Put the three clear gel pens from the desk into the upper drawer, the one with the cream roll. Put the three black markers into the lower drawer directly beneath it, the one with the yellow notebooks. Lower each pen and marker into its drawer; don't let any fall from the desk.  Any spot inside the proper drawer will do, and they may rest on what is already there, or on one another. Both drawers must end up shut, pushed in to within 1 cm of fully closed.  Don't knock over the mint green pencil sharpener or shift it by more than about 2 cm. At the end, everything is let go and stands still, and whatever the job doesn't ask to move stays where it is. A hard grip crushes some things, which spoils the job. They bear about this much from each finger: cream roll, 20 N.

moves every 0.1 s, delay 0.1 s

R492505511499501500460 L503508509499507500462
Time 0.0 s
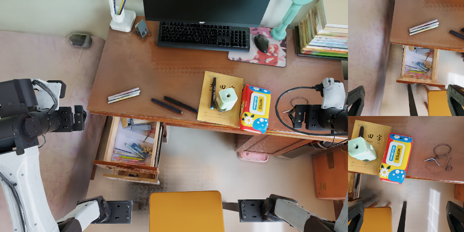C570 R600652308499588548600502498098 L421650309499587548600500502099

R484511523498502500460 L505516519498514501462
R484511523497502500462 L506516520498515501482
R485514524496504499480 L508517519498517501500
R484513527497505498491 L510514519499518500500
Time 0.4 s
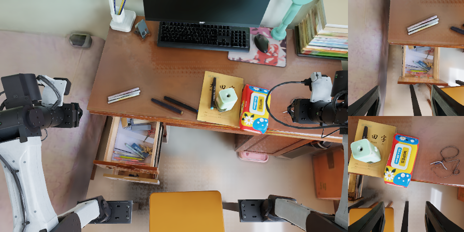C570 R594656315498590544600503499040 L421655314502589545600501492061

R480513532498505498500 L512516522499520500500
R488507523499505498500 L511511516500516500500
R489503524501506498500 L511512516500517500500
R486501528503506498500 L511512517500518500500
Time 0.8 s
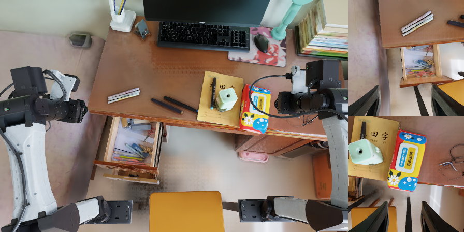C570 R588663322500592538600502497040 L423660320508591542598502478061

R479505535502505498500 L512517522499520500500
R486504525501504499500 L510511517500516500500
R486505525501505499500 L511509517501516500500
R484504528502505498500 L511508519502518500500
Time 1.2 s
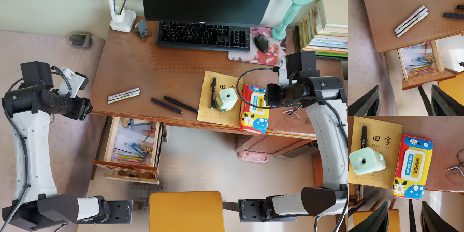C570 R582668330501593536600501494040 L425667324513592536593501464061

R478508534501504498500 L512512523502520499500
R485506525501504498500 L510506519503516499500
R485507525502504499500 L510503520504516499500
R483506528504504499500 L511503523505518500500
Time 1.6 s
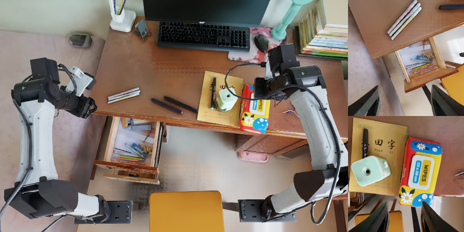C570 R576674338503595532600499492040 L427674328518594530588498452061

R477510533503504499500 L512509527504520500500
R483509524502503498500 L511506521503516499500
R484510524503503498500 L511508523504516499500
R482509527504503498500 L512509527506517499500
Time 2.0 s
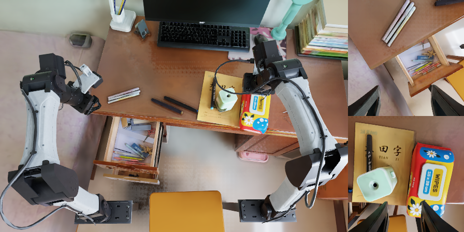C570 R570680345505595531600498490040 L428679334522594525580498440061

R477512532505503499500 L514515530506520499500
R483510524504502499500 L512510522505516499500
R483511523503503499500 L512510523505516499500
R481511526504503498500 L513511526506517499500
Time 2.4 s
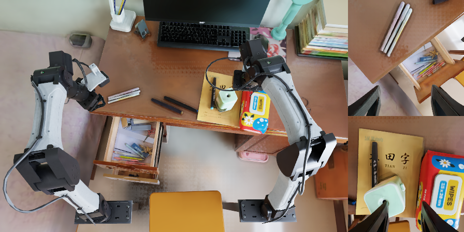C570 R564686352506595532599498489040 L431687340525594522570498429061

R476516531505503498500 L514518531505520498500
R482513522503502498500 L512513522504516498500
R483513522503502499500 L512512523505516498500
R482512526505503499500 L514512526506517498500
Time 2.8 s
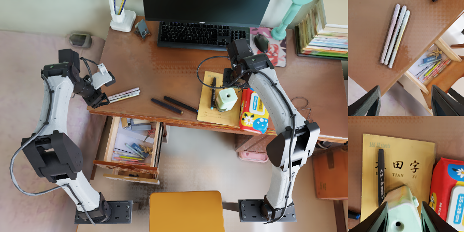C570 R558693358507595532599497488040 L433695345528594518560497420061

R478515528505503499500 L515517530506519498500
R481514520503502498500 L514514523504516498500
R484512518503502498500 L512511520505514498500
R487507517504502499500 L511505519506513498500
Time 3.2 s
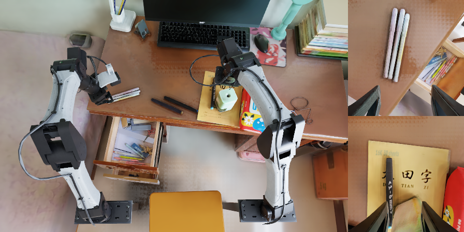C570 R552700364508594533599496487040 L436702351530594514548498412061

R488506516504502499500 L511505518505512498500
R488507514504502499500 L511506517504511497500
R489506513504501498500 L510505514504509497500
R490503512504501499500 L509503512504508497500
